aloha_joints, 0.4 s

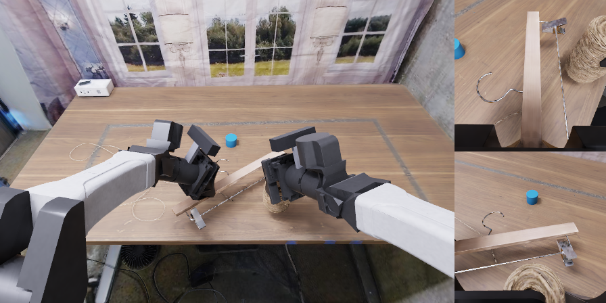R joints 23 86 55 -6 0 0, 376 -89 128, 73 32 -61, 40 -92 0, 63. L joints -12 103 70 -23 34 31, 391 91 90, 35 -64 -69, -83 -55 9, 24. Camera 8 36 647, 69 0 -73, -1 -100 -2
[-0.212, 1.793, 1.226, -0.399, 0.588, 0.546, 0.32, 0.405, 1.501, 0.957, -0.110, -0.001, -0.002, 0.86]

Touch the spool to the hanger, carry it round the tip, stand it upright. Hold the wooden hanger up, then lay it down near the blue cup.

[-0.219, 1.787, 1.268, -0.398, 0.623, 0.591, 0.00, 0.392, 1.566, 1.034, -0.115, 0.003, 0.000, 0.30]
